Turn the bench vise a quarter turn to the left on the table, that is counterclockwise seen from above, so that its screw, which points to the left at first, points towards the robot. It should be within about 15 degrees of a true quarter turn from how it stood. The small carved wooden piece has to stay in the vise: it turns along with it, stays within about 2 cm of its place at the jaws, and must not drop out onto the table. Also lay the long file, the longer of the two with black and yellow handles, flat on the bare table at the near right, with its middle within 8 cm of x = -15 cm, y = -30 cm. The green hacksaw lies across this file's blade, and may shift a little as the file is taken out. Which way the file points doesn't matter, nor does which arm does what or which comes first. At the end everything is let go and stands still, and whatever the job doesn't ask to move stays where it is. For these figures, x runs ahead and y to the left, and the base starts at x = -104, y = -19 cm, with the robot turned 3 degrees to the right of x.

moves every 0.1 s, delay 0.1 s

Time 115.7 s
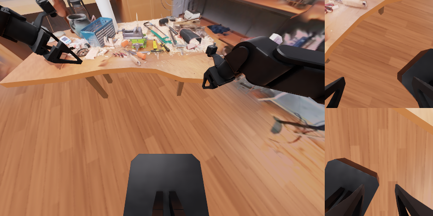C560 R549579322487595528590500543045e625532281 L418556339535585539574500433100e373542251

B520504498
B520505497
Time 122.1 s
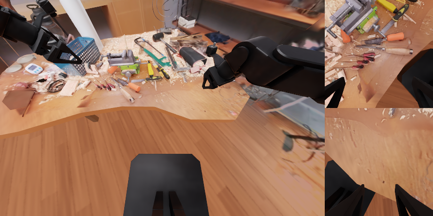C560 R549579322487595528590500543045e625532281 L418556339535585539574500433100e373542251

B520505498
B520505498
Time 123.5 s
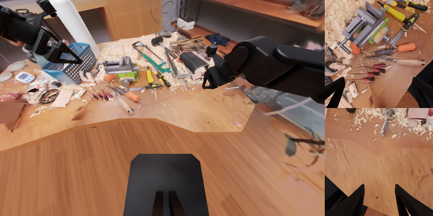C560 R549579322487595528590500543045e625532281 L418556339535585539574500433100e373542251

B520505498
B520505498
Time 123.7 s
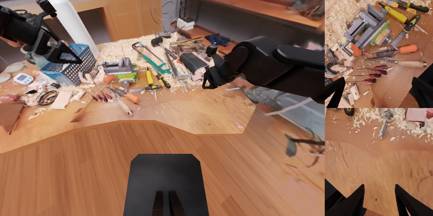C560 R549579322487595528590500543045e625532281 L418556339535585539574500433100e373542251

B520505498
B520505497
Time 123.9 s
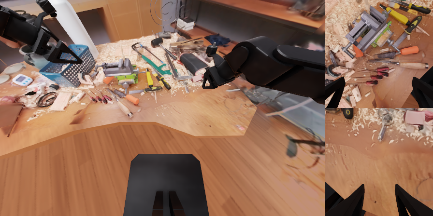C560 R549579322487595528590500543045e625532281 L418556339535585539574500433100e373542251

B520504497
B520504497
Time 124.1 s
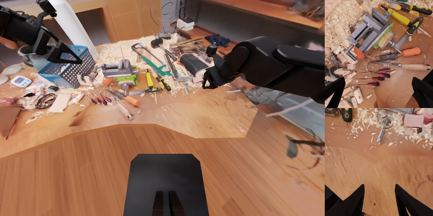C560 R549579322487595528590500543045e625532281 L418556339535585539574500433100e373542251

B520504497
B520504498
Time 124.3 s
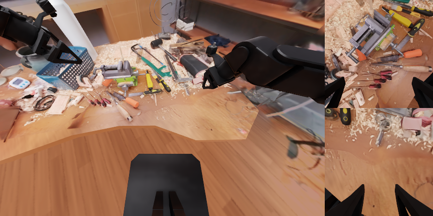C560 R549579322487595528590500543045e625532281 L418556339535585539574500433100e373542251

B520505498
B520505498
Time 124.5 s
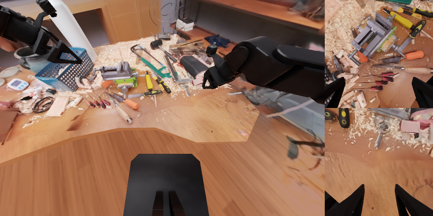C560 R549579322487595528590500543045e625532281 L418556339535585539574500433100e373542251

B520505498
B521505497
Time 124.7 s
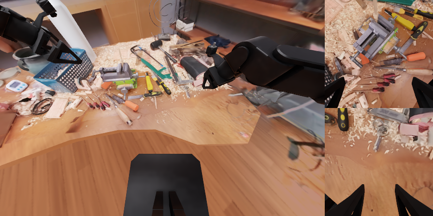C560 R549579322487595528590500543045e625532281 L418556339535585539574500433100e373542251

B521504497
B520504497
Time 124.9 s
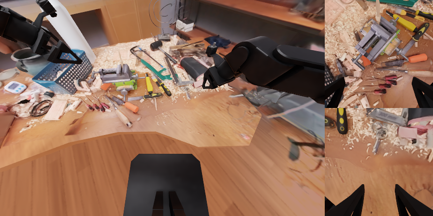C560 R549579322487595528590500543045e625532281 L418556339535585539574500433100e373542251

B515503498
B510503499
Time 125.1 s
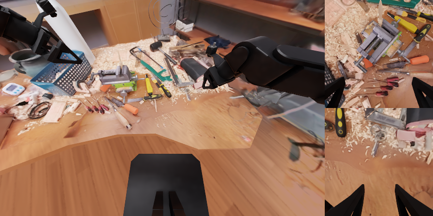C560 R549579322487595528590500543045e625532281 L418556339535585539574500433100e373542251

B506502500
hold
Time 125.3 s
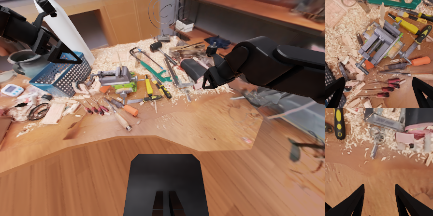C560 R549579322487595528590500543045e625532281 L418556339535585539574500433100e373542251

hold
hold
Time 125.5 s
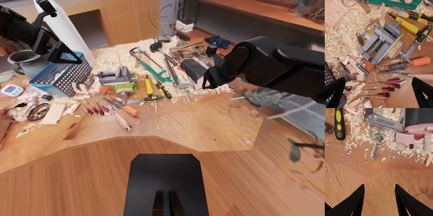C560 R549579322487595528590500543045e625532281 L418556339535585539574500433100e373542251

hold
R487506506500499499500
R474511512499498499500
R466513515
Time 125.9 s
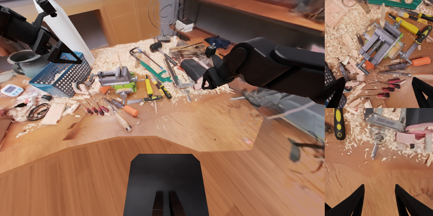C560 R547581322487595527590500543045e623532283 L418556339535585539574500433100e373542251

R469512519e469497529
R472514519499500499500e469493527
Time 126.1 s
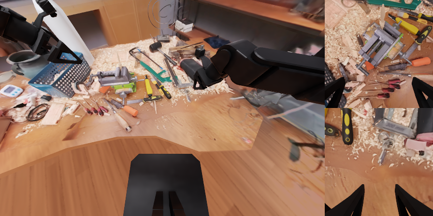C560 R538584325485595527589501545045e616533290 L418556339535585539574500433100e373542251

R473511519
R470513518
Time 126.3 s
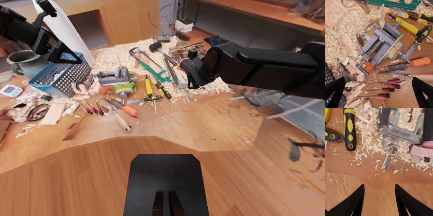C560 R533586328486596526589501546045e610533295 L418556339535585539574500433100e373542251

R470515518499500499500
R471515517
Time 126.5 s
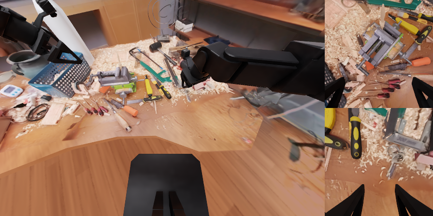C560 R529587330486596526589501546045e606533298 L418556339535585539574500433100e373542251

R471515518499500498500e467501518
R472517516e467501516
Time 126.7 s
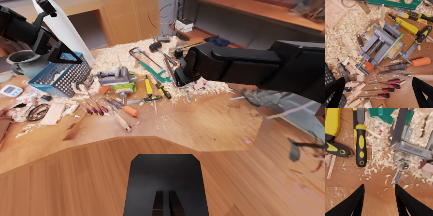C560 R521590334486596525588501547045e598535302 L418556339535585539574500433100e373542251

R474515516499500498500
R483506513
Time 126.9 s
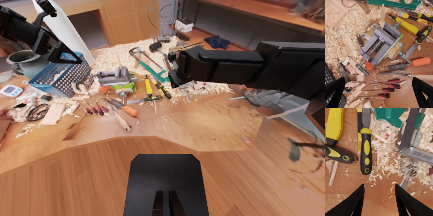C560 R517593335487596524588500548045e594535304 L418556339535585539574500433100e373542251

R488506511499501499500
R488507510
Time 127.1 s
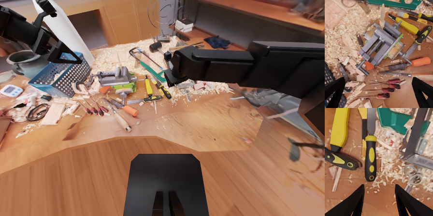C560 R514594337487596524588500548045e590536306 L418556339535585539574500433100e373542251

R485508510
R486507507
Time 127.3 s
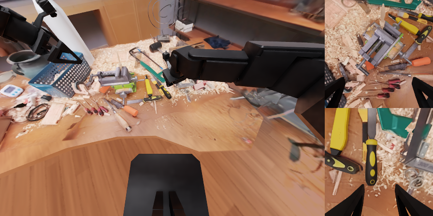C560 R512595339487596524588500548045e588536306 L418556339535585539574500433100e373542251

R490507506
R492506505499500499500
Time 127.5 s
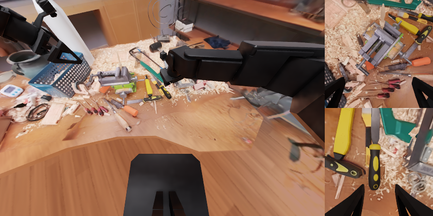C560 R509595341487596524588500548045e585536307 L418556339535585539574500433100e373542251

R492506504e490497504
R492506504
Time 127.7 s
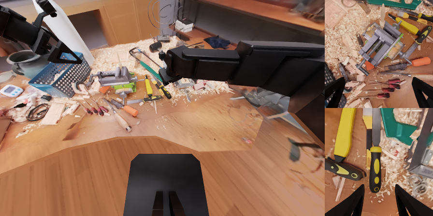C560 R508596341487596523588500548045e584536308 L418556339535585539574500433100e373542251

R492504506
R493501507
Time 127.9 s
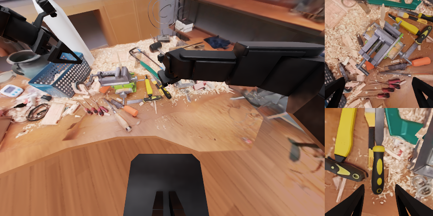C560 R507598341488597522588500548045e582536308 L418556339535585539574500433100e373542251

R495500505
R498500504
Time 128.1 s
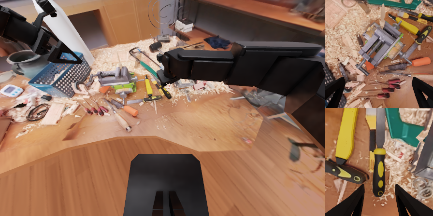C560 R506598341488597522588500548045e581536308 L418556339535585539574500433100e373542251

R498500504
R498500503
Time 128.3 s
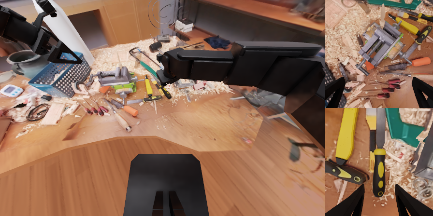C560 R506598342488597522588500548045e581536309 L418556339535585539574500433100e373542251

R498499502
hold
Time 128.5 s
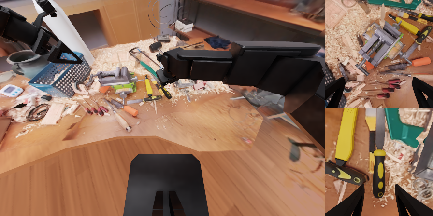C560 R506598342488597523588500548045e581536309 L418556339535585539574500433100e373542251

hold
hold
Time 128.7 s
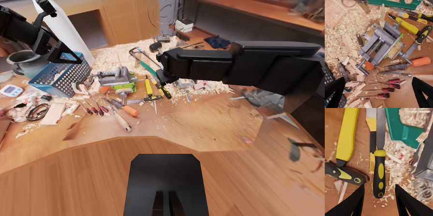C560 R505598342488597523588500548045e581536309 L418556339535585539574500433100e373542251

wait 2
R498513503
R497523506500501501500
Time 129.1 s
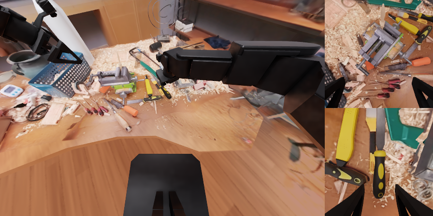C560 R505598343487596524587499549045e580537309 L418556339535585539574500433100e373542251

R499523503
R500526499497502500500
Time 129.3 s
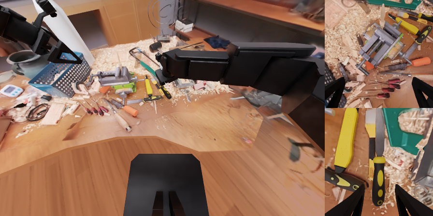C560 R504602345487596524588500547045e579538309 L418556339535585539574500433100e373542251

R499522501
R499520500
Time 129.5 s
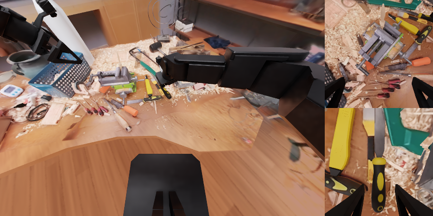C560 R504605346487596524588500547045e578541308 L418556339535585539574500433100e373542251

R500517498
R500515498
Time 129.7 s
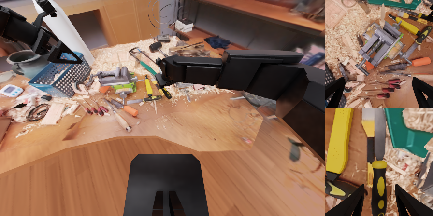C560 R504607346487596524588500547045e578542308 L418556339535585539574500433100e373542251

R500514498
R500515497
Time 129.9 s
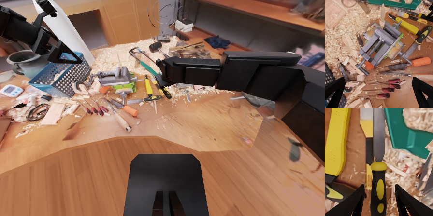C560 R504608347487596524588500547045e577543308 L418556339535585539574500433100e373542251

R500515497
R500515498
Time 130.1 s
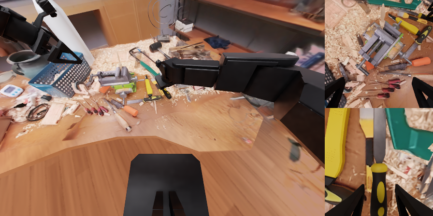C560 R504610347487596524588500547045e577544308 L418556339535585539574500433100e373542251

R500513497
R501510496
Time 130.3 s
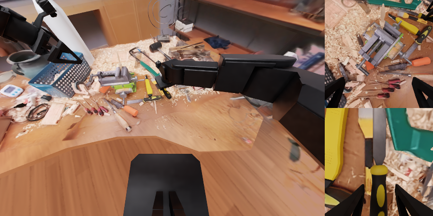C560 R503611347487596524588500547045e576544308 L418556339535585539574500433100e373542251

R501507496
R501506496
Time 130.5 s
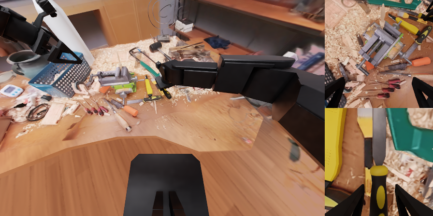C560 R503612347487596524588500547045e576545308 L418556339535585539574500433100e373542251

R501506496
R500505497
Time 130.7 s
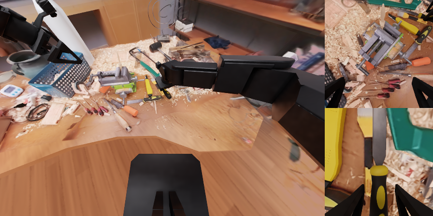C560 R503613347487596523588500547045e576545308 L418556339535585539574500433100e373542251

R500503499
hold
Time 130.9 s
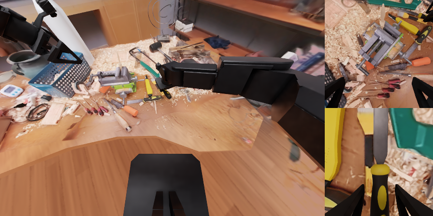C560 R503614346487597523588501547045e576546308 L418556339535585539574500433100e373542251

hold
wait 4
R500500500500501500460
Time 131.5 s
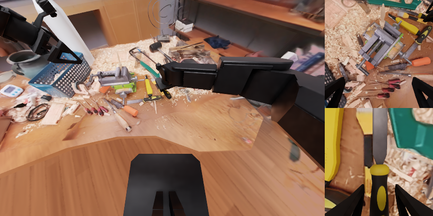C560 R504614346488597523588500547045e576546308 L418556339535585539574500433100e373542251

R500500500500501500460
R499499499500500500469
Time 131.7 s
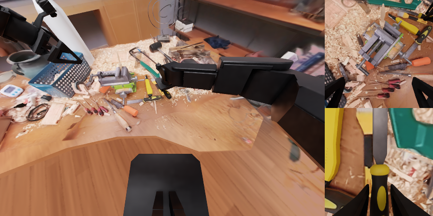C560 R504614346488597523589500546030e576546308 L418556339535585539574500433100e373542251

R499500499500500500471
R499499499500500500471
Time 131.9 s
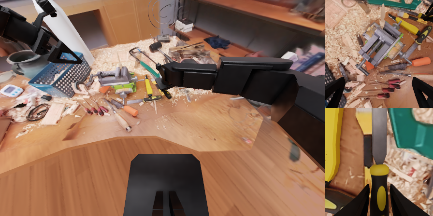C560 R503614346488597523589500546030e576546308 L418556339535585539574500433100e373542251

R499499499500500500471
R502496494
R505493489500501499490
R512492478 Le495484496
